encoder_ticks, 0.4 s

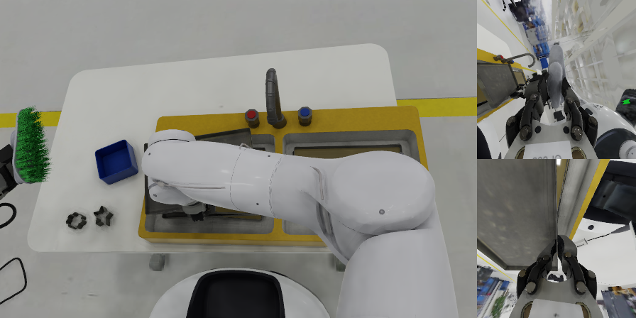R joints -24 -76 -9 -80 146 23 -66, 378 6 132, 6 7 -100, -99 -15 -7, 2. L joints 104 -32 -79 -92 -60 -42 -47, 398 275 380, 58 -77 26, -29 10 95, 22. Camera 145 -211 867, 42 17 -89, 4 -98 -17
1773,1185,1943,1136,3707,2304,1298,2,3237,1679,1154,1007,1366,1566,1513,22

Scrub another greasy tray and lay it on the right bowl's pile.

1800,1390,1933,892,3443,2363,1517,0,3245,1657,1129,1007,1375,1579,1503,0
